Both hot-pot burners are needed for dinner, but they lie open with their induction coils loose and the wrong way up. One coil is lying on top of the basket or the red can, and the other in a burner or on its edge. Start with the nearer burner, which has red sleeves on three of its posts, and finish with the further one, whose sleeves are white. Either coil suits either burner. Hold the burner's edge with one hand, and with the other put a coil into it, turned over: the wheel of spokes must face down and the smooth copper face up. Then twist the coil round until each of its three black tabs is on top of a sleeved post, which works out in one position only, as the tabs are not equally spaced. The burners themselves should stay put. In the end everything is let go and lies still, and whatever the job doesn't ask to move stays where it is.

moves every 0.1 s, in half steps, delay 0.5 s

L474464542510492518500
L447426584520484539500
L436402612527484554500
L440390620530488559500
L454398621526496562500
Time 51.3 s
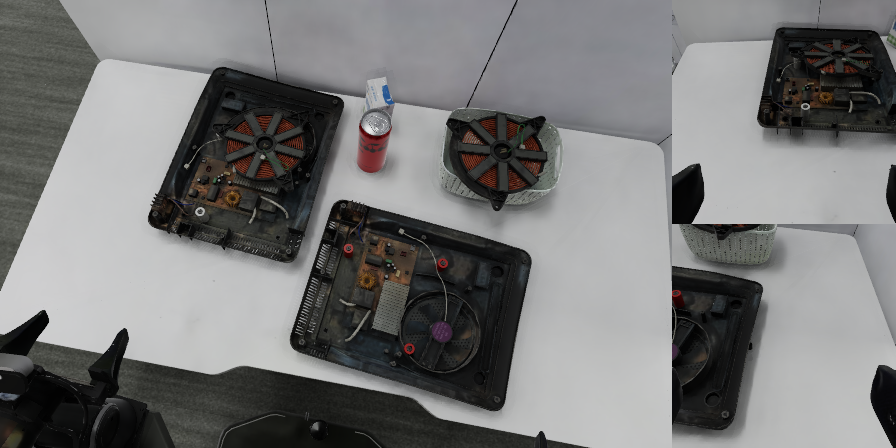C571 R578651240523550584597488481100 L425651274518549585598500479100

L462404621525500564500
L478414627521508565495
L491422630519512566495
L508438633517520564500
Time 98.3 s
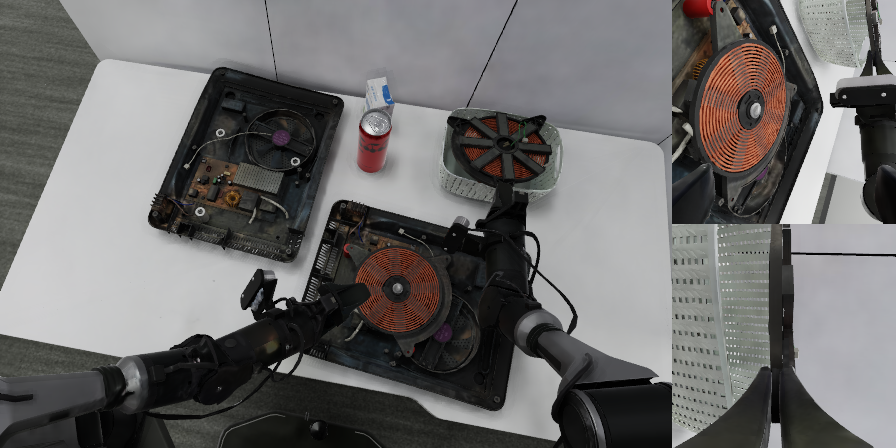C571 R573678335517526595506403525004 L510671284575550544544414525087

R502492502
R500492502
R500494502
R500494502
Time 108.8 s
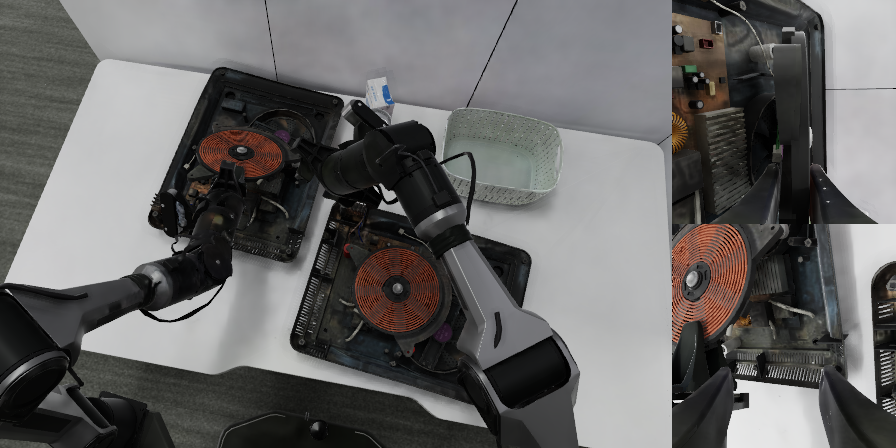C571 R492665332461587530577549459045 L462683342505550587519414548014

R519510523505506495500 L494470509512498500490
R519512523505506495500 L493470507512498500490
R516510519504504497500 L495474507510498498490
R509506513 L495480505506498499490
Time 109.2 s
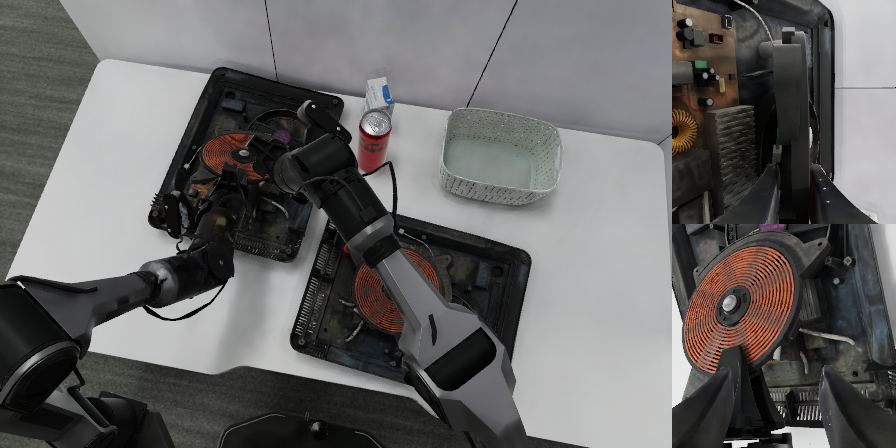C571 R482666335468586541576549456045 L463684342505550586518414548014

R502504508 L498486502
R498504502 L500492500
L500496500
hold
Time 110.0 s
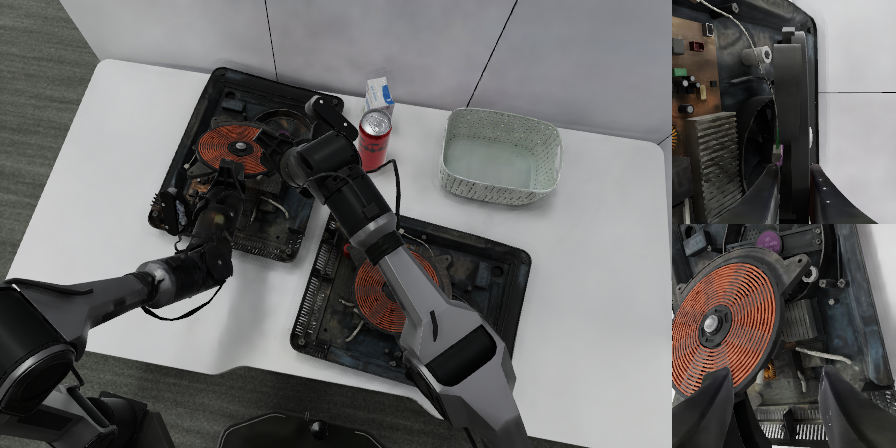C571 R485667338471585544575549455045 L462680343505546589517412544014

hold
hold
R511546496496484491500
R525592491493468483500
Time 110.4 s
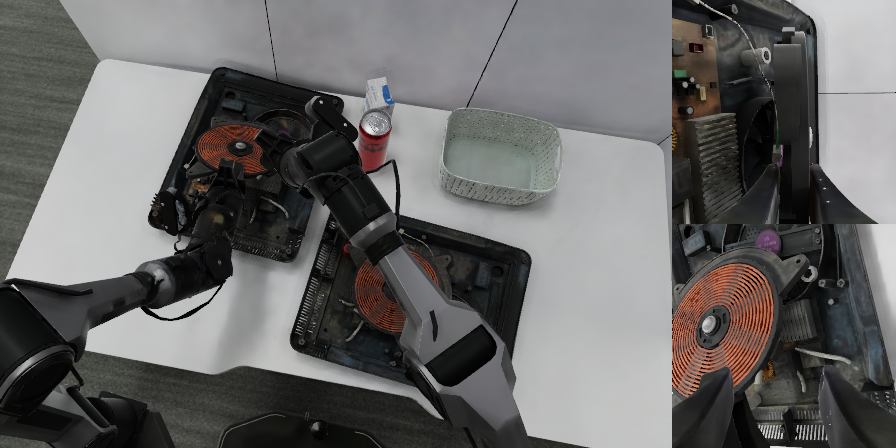C571 R485668338471585543575549455045 L462680343504546589518412544014

R541626480486458478500
R550632474484456479500
R537608479487466486490
R520584488492476491490
R502558500497488496492
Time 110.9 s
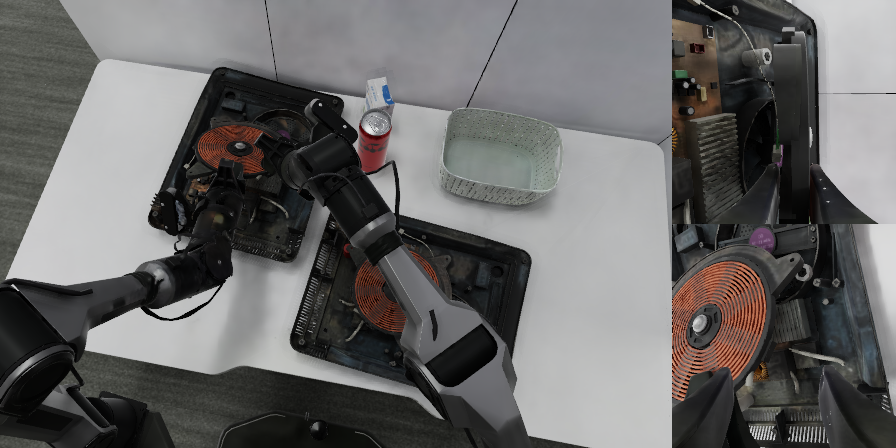C571 R486675337472588539581543460045 L462680343504546589518412545014

R493548505
R493528505
R493510503
R494496503
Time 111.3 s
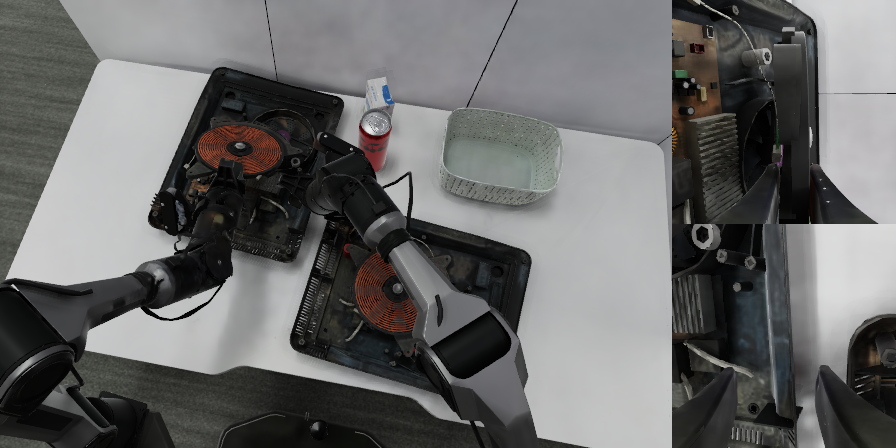C571 R494695333475593525591531474035 L462680343504546589518412545014

R494494503
R494494503500500502485
R494494503500500502485 L498498500502500500490
R496494503500500502482 L500506500
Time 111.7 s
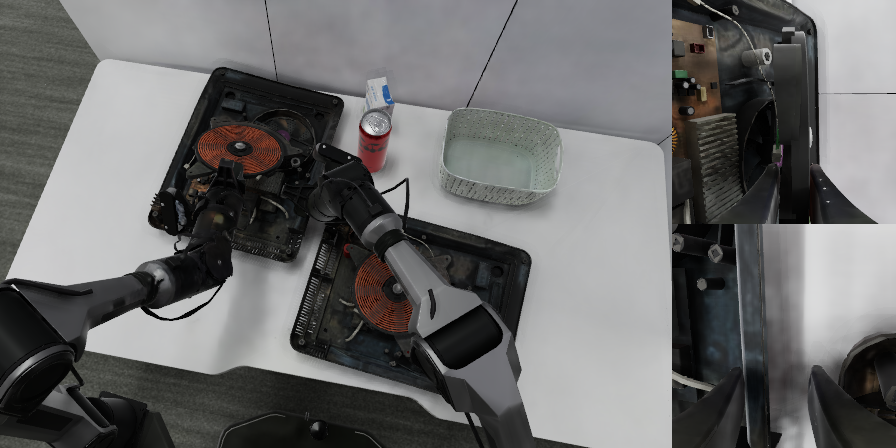C571 R494702333476594524592530475033 L462680343504546589518412545014

R500498500500500500489 L502514498502498502490
L503520495
R504502497 L501528494
R504502497 L502534491
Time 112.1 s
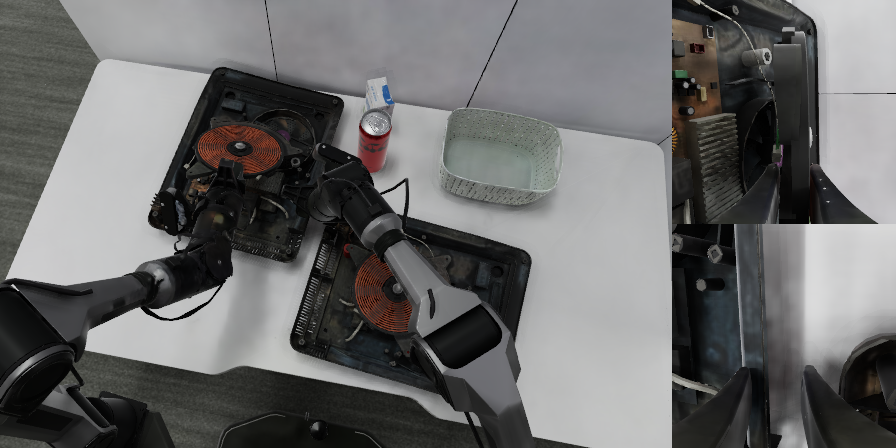C571 R493702334476594524592530475022 L462680343504546589518412545014

R504502497 L502540491
L502534491
L500524492
L500516492
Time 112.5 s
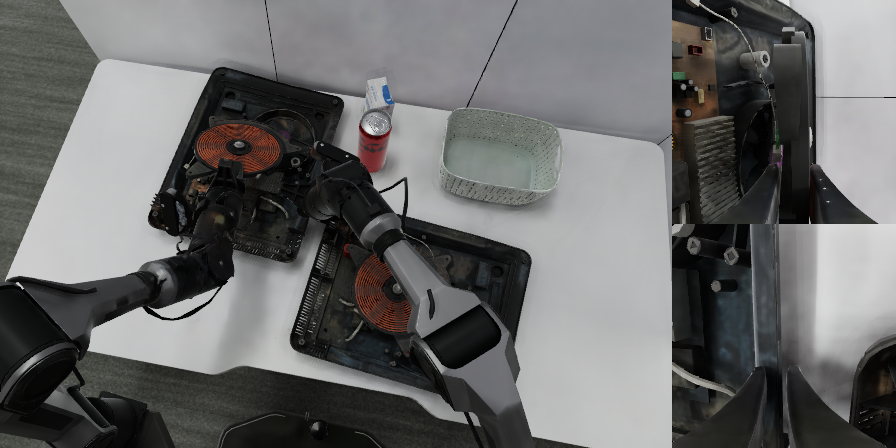C571 R492701334474593525592532475010 L462681344503544590516411543014

L498512492
L498514492
L498514492
L499512494
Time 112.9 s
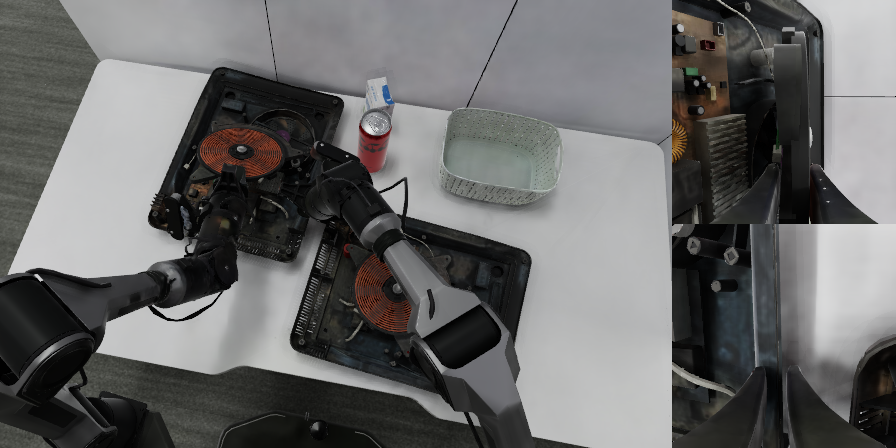C571 R492701334474593525592532475010 L462684343503544590516411543014

L499508496
hold
hold
L500502500498500498514
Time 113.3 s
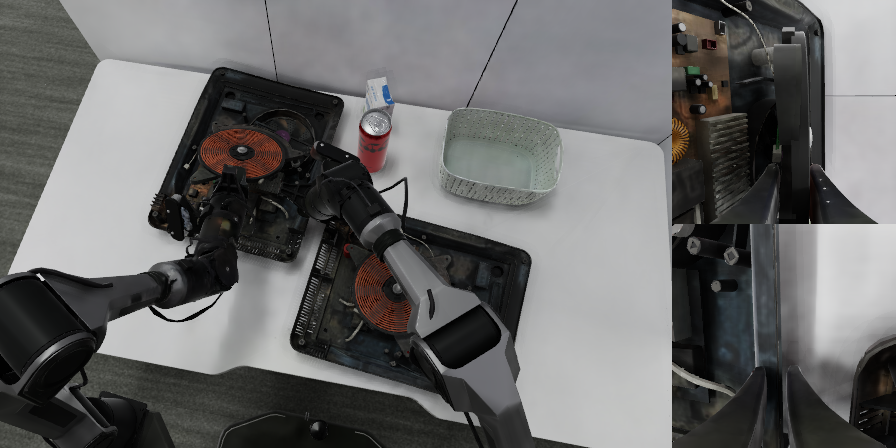C571 R492701334474593525592532475010 L462685343503544590517411543014

L502502498
L499506494493498495516
L498510490488496492506
L498516490486496489520
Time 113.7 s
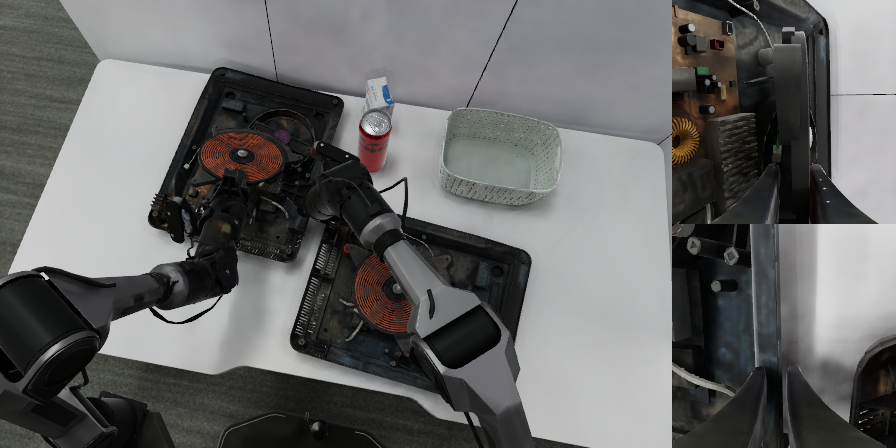C571 R492701334474593525592532475010 L462686342503545589517412544014

L498522488481496487518
L498526492481496485527
L499528494480496483519
L498530498480498483523
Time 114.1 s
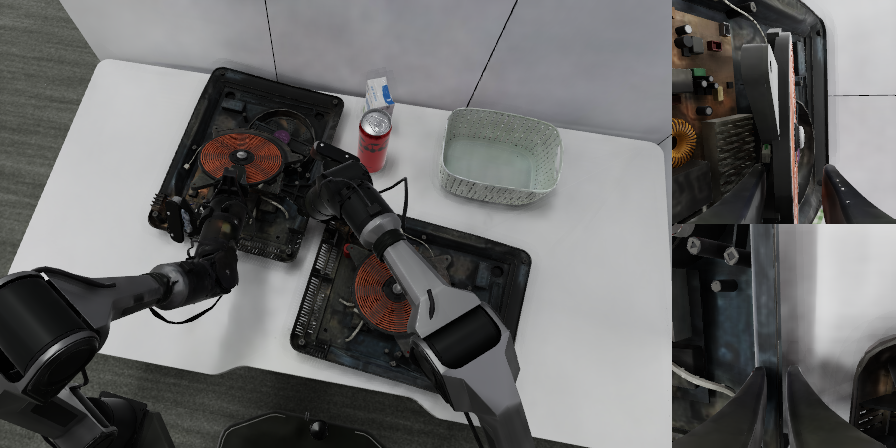C571 R492701334474593525592532475010 L462685342503544590517411543030

L498530500482498483515
L500524498485498487513
L498518492489498488507
L498516480490498492500
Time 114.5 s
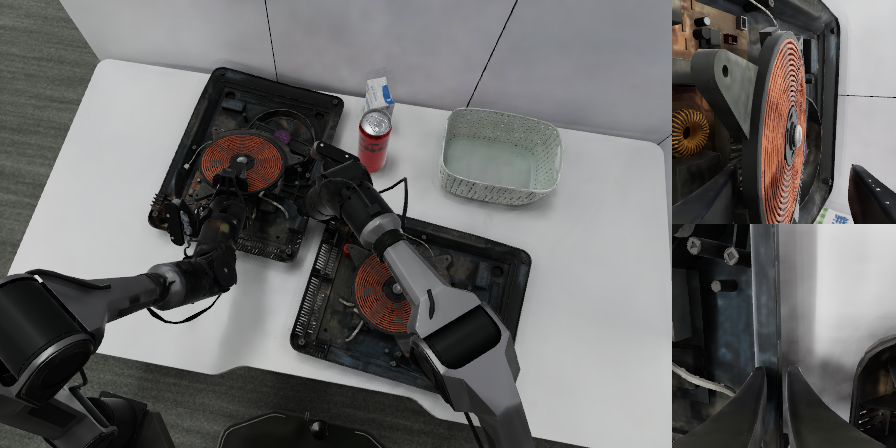C571 R492701334474593525592532475010 L462687341503549587512413548062

L498516470491500494500
L496502460491498496500
L496486458493496495500
L496452456499496496500
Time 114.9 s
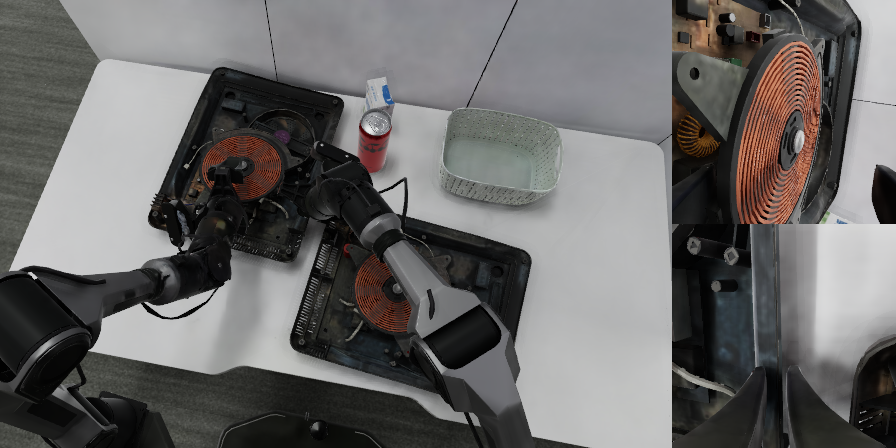C571 R492701334474593525592532475010 L461689342505553585504415553087

L494426456502496500500
L492426449500502502500
L493434444497506505500
L498468458493506503500
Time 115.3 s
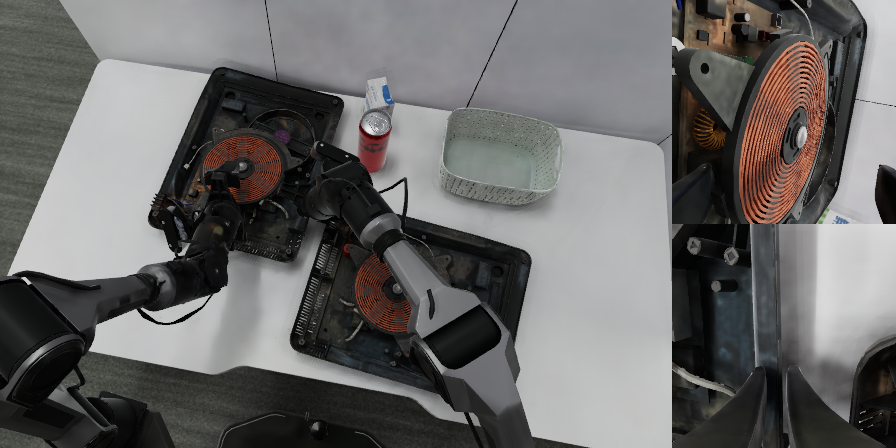C571 R492701334474593525592532475010 L460688338506553584501415553087

L501498473491504504500
L503518483490504502500
L504520489492504500500
L504518491492504500500
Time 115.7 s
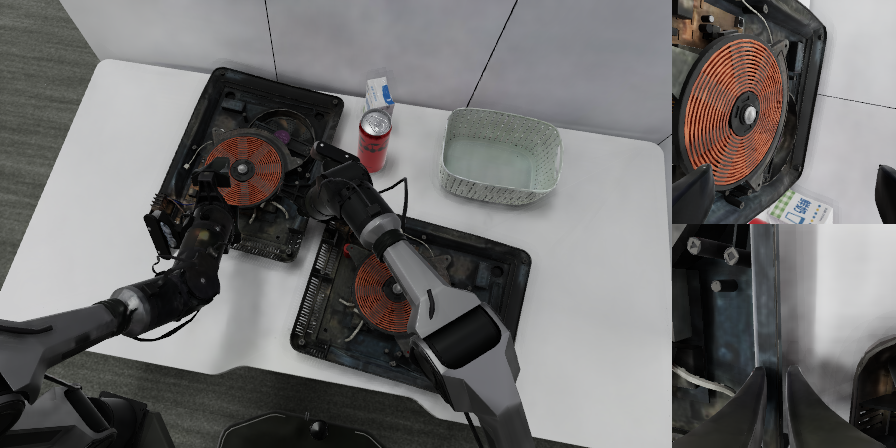C571 R492701334474593525592532475010 L460673333505548588499412548087

L504518491492504500500
L504516491494504499500
L505514493494504499500
L503510495
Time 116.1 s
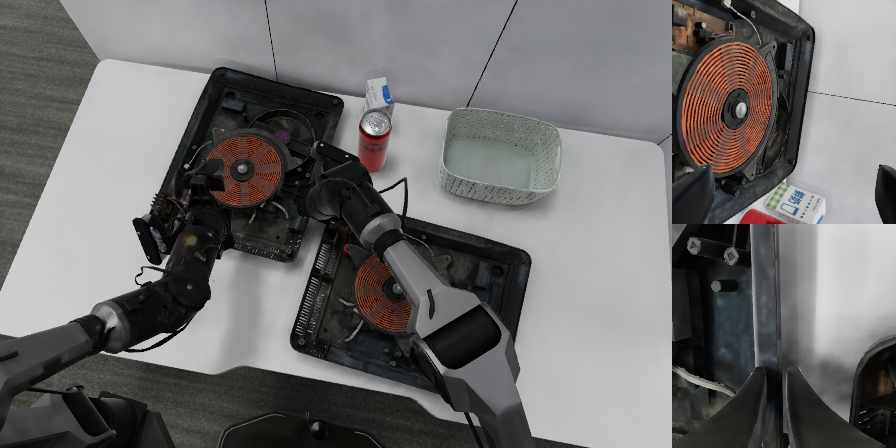C571 R492701334474593525592532475010 L459669330505548588501412548087

L504504497
hold
hold
hold
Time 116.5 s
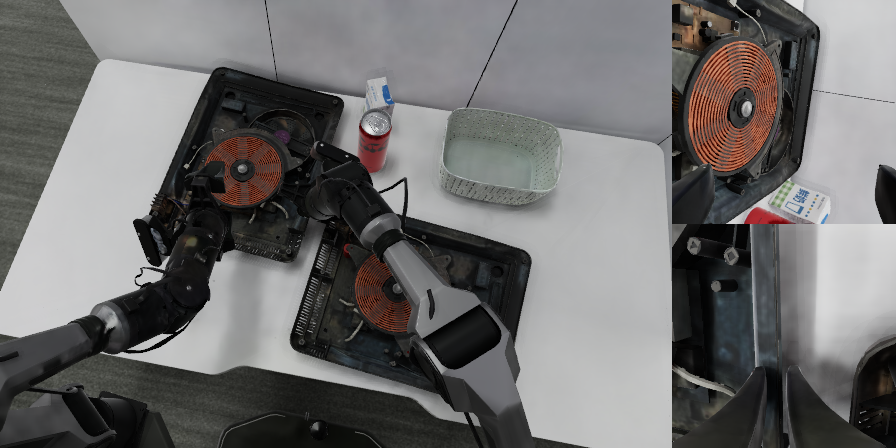C571 R492701334474593525592532475010 L460670329506550587502413550087

R500500500500500500517
R500500500500500500517
R503476495500500502522
R504450489501500504513
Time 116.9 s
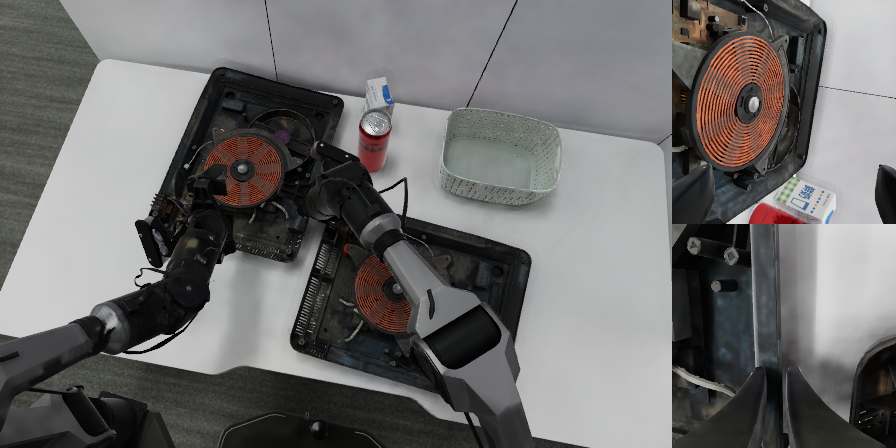C571 R492701334474593525592532475010 L460671329507550586501414550087

R520408486505500505509
R534376487511498504500
R557358489517498505500
R571354490521498502500
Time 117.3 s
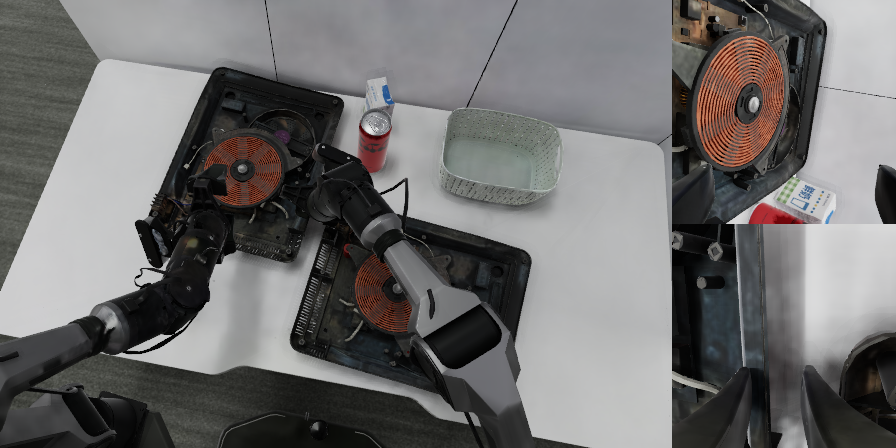C571 R494702333476594523592529475031 L460671329507550586501414551087

R584368484520498500500
R587382477518498499500
R556424483512498500500
R523460491508498500500
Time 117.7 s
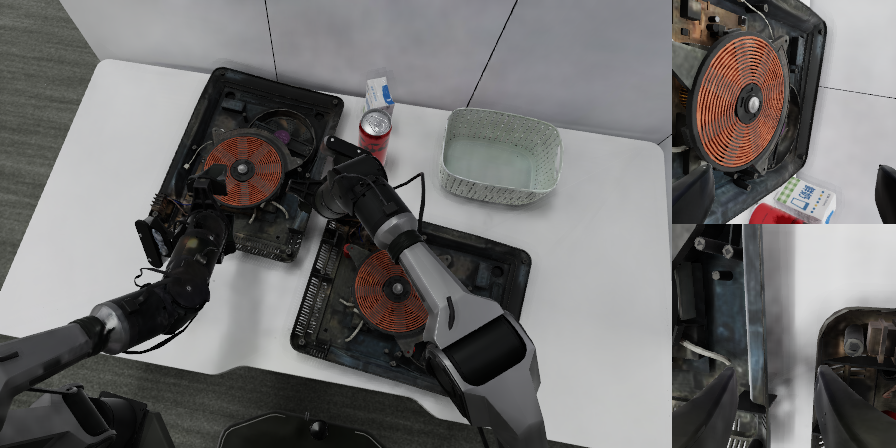C571 R499686331475593526592531476040 L460671329507550586502414551087

R502486498
R494494499
R490490502
R489488504
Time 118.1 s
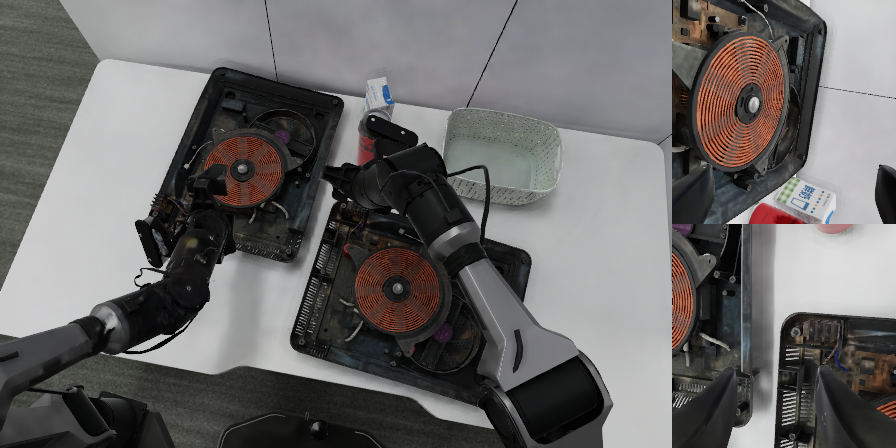C571 R512668328476591534592532479040 L460671329507550586502414551087

R491488504
R491488504
R493490503
R493492503
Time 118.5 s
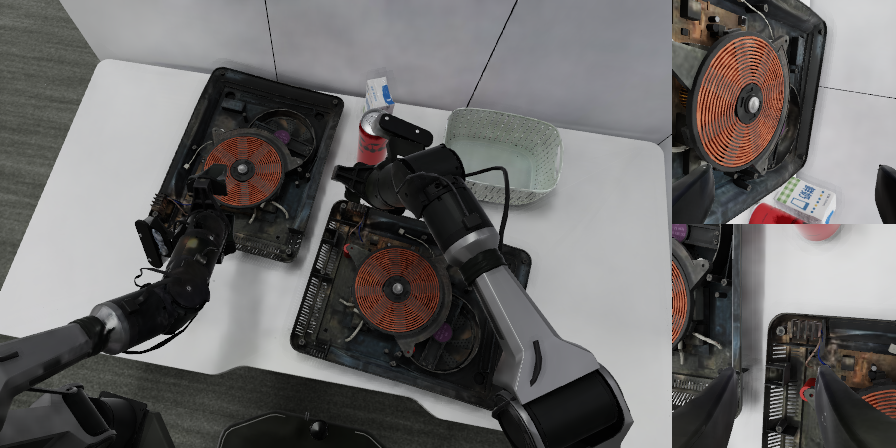C571 R515667327477591535593531480040 L460671329507550586502414551087

R494494503
R496496503
R498496502
hold
hold
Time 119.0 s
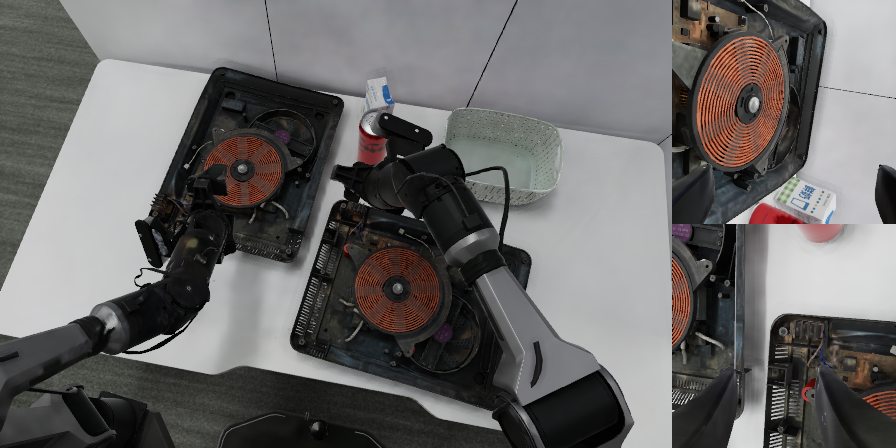C571 R515666328476590536593532481040 L460671329507550586502414551087

hold
hold
hold
hold
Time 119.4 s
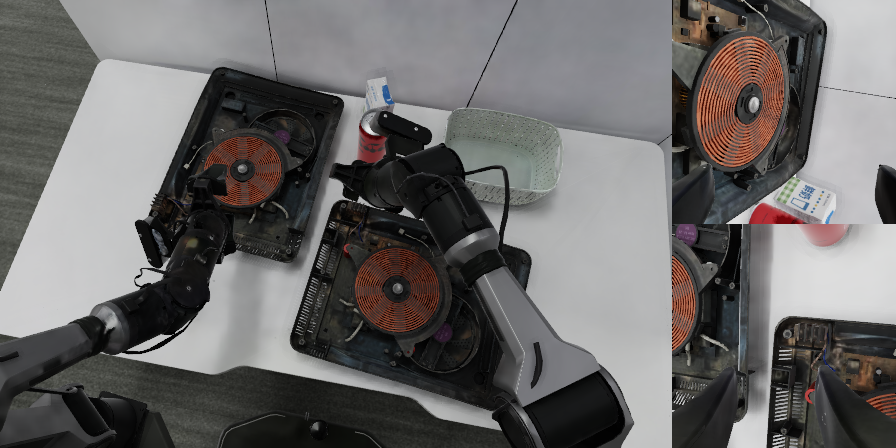C571 R514665328476590537593533481040 L460671329507550586502414551087

hold
hold
hold
hold
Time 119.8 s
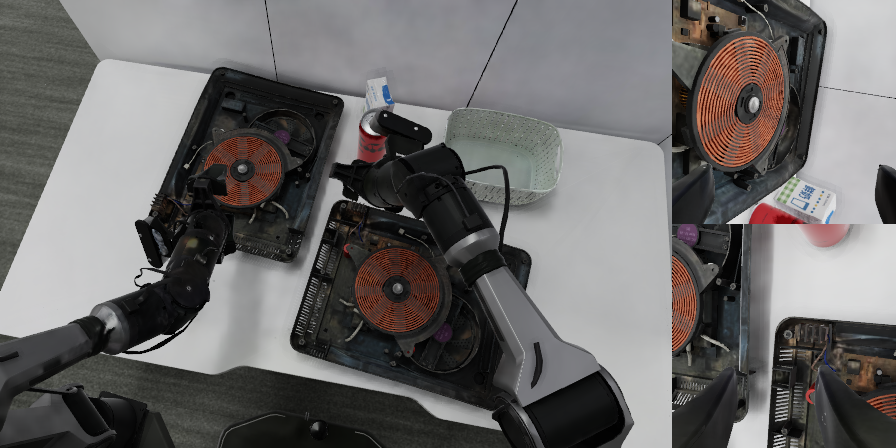C571 R514665328476590537593533481040 L460671329507550586502414551087

hold
hold
hold
hold
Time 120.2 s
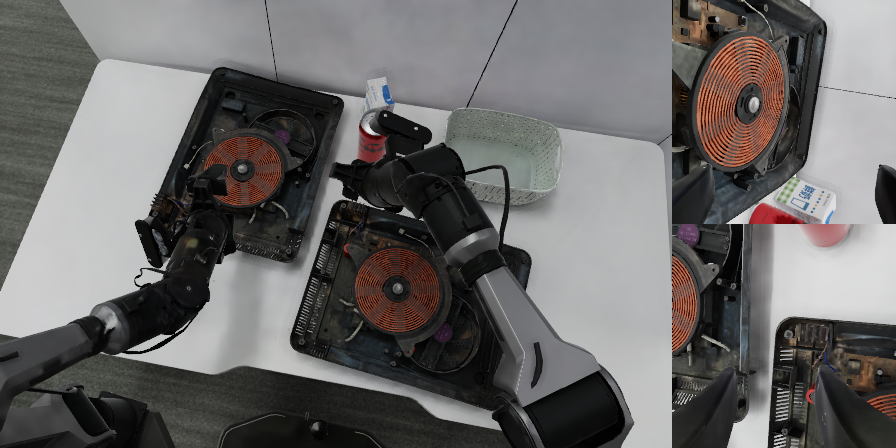C571 R514665328476590537593533481040 L460671329507550586502414551087

done
